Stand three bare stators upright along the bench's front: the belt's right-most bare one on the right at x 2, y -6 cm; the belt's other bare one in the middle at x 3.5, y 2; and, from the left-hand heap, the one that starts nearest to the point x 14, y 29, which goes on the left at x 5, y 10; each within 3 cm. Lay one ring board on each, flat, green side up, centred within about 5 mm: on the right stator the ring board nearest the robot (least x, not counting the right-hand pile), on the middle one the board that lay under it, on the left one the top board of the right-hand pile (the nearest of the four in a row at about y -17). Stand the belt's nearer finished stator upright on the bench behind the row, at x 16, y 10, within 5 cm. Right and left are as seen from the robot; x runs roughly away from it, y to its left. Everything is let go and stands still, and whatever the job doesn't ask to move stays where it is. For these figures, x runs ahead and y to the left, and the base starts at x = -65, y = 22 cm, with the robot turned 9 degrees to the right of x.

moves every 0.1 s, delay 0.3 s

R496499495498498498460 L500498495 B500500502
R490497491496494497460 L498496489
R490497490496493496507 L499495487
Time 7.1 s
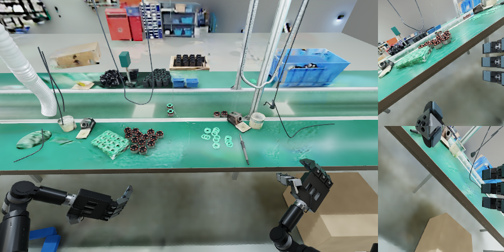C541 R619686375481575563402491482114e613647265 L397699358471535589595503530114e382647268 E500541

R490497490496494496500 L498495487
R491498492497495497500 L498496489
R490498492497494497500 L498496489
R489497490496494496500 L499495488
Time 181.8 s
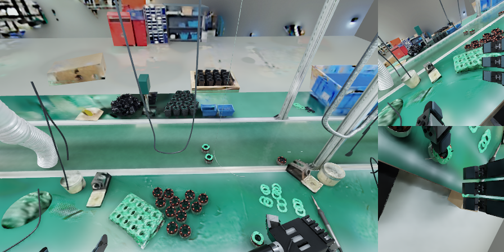C541 R593686301510599487406514531059e584641238 L398668292471535589595503530114e349607200 E500541

R502499496499498499500
R502499495499497499500
R502500495498497499500
R502500495498498499500
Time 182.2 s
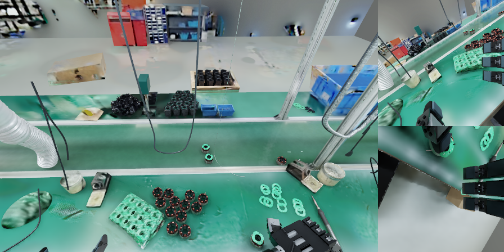C541 R594686299513598484405516527059e586641235 L398668292471535589595503530114e349607200 E500541

R502500496499498499500
R501500497499498499500
R502500497498498499500
R502500497e506502501
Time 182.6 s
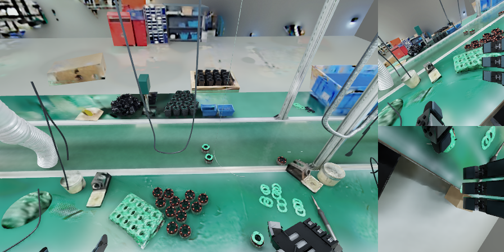C541 R594686297515597483404518523059e588641233 L398668292471535589595503530114e349607200 E500541

R501500497499499499500e505502501
R501500497
R501499498499499500500
R501499498499498500500
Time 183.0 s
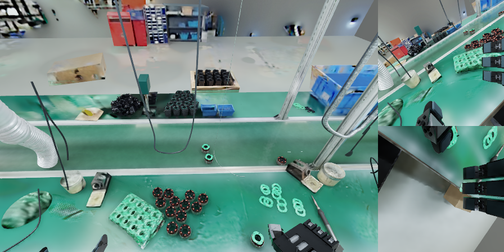C541 R595686295516597481404520520059e590641232 L398668292471535589595503530114e349607200 E500541

R501501499
R500502500
R500503500
R500503500
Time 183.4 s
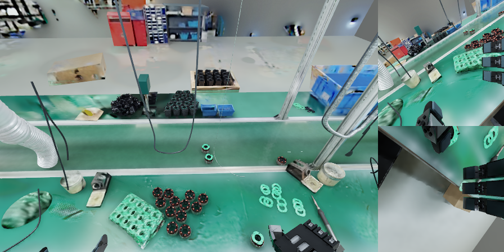C541 R595686295517596480404521518059e592641231 L398668292471535589595503530114e349607200 E500541

R500502500
R500502500
hold
hold
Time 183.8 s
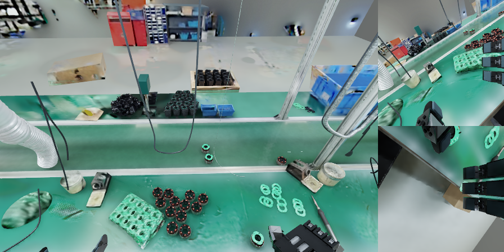C541 R596687295517596480404521518059e592641231 L398668292471535589595503530114e349607200 E500541

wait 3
R500503498
R499505497
R499504499
R500503500
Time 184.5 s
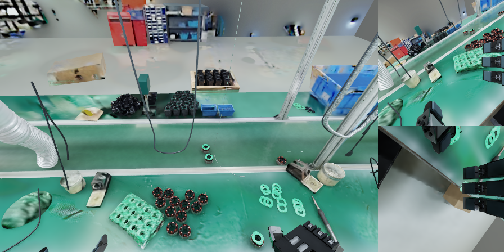C541 R596688295517597480404521518059e592641231 L398668292471535589595503530114e349607200 E500541

R500502501
R500502501
R500501503
R501500505
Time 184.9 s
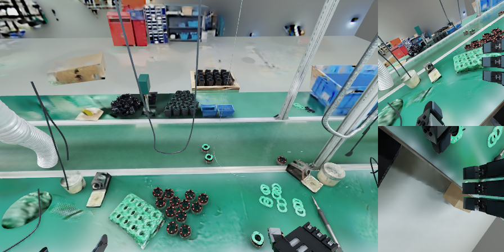C541 R596689294517596480404521518059e591641231 L398668292471535589595503530114e349607200 E500541

R501500505
R500500505
R500500505
R500500505
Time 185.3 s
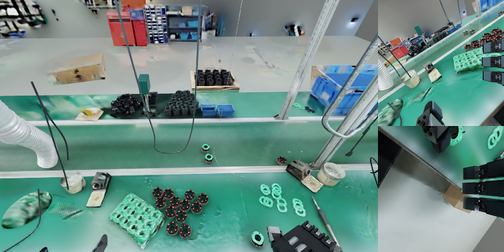C541 R595690296517597480404521518059e591641232 L398668292471535589595503530114e349607200 E500541

R500500504
R500499505
R500496501
R500494497
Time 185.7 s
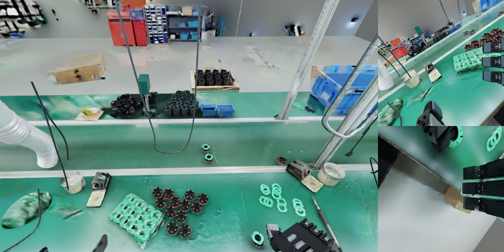C541 R595690298517597480404520518059e591642233 L398668292471535589595503530114e349607200 E500541

R497495502
R495496507
R494497508
R494497509
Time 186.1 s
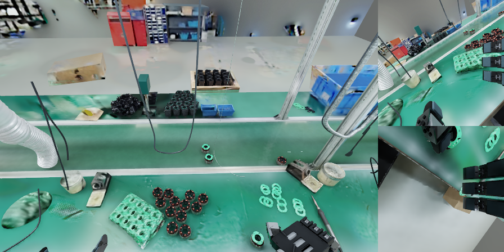C541 R595689298517596480404521518059e590642234 L398668293471535589595503530114e349607200 E500541

R495497508
R496498507
R497498505
R497498505
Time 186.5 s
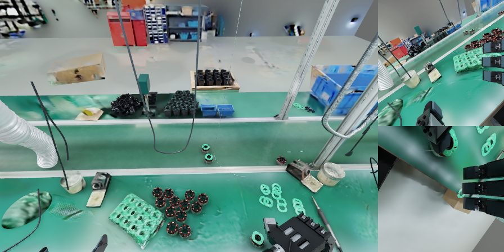C541 R593687302517596480404521518059e589642237 L398668292471535589595503530114e349607200 E500541

R497498505
R497498504
R497499504
R497499504
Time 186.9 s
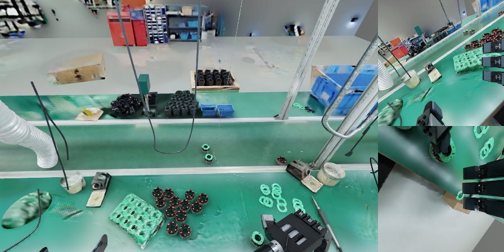C541 R592686304517596480404521518059e587642238 L398668292471535589595503530114e349607200 E500541

R497499503
R498499503e500501508
R498499503e501502508
R498499503
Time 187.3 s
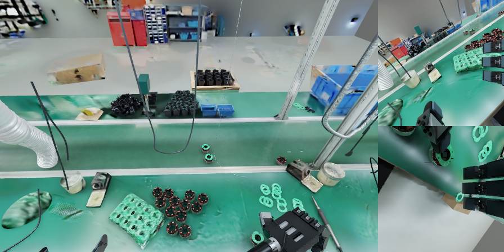C541 R591686306517597480404521518059e586642240 L398668292471535589595503530114e349607200 E500541

R499499502
R499499502
R499499502
R499499502
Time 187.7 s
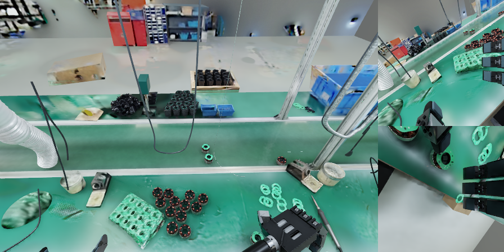C541 R589686307517597480404520518059e586643242 L398668293471535589595503530114e349607200 E500541

R498499502
R498499502
R499499502
R499499502
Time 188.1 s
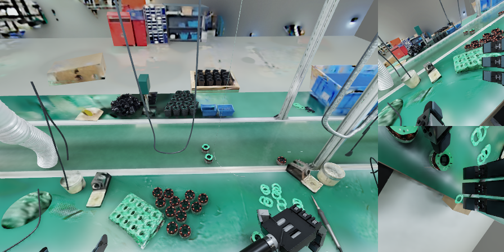C541 R589685308517597480404521518059e585643243 L398668293471535589595503530114e349607200 E500541

R498499502
R499499502
hold
hold
